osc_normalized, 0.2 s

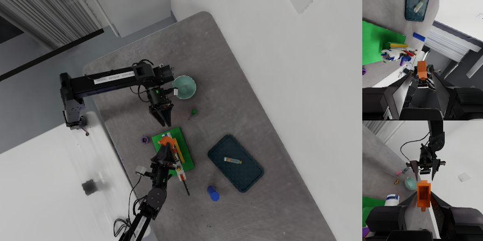R 351 -7 222, 59 80 -11, 50 -26 83, 29. L 389 69 228, -14 -95 -26, 39 -30 87, 50. Camera 413 -17 936, 5 10 -99, 88 -47 0

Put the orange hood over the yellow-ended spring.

[-0.003, 0.002, 0.001, 0.000, 0.000, 0.000, 1.00, -0.006, -0.071, -0.019, -0.016, 0.056, -0.022, -0.15]
